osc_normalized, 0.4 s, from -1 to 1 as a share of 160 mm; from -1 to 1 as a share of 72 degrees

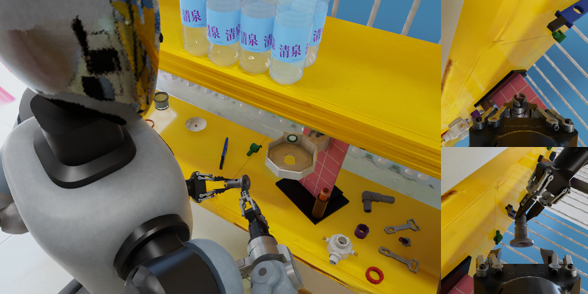R 355 56 133, 50 83 -23, -29 41 87, 66. L 353 146 96, 92 -30 -25, 39 67 63, 24. Camera -61 -361 924, 42 56 -71, 80 -60 0

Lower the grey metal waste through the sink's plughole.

[0.085, 0.135, -0.020, -0.002, -0.011, -0.002, -0.18, 0.000, 0.000, 0.000, 0.000, 0.000, 0.000, 0.75]
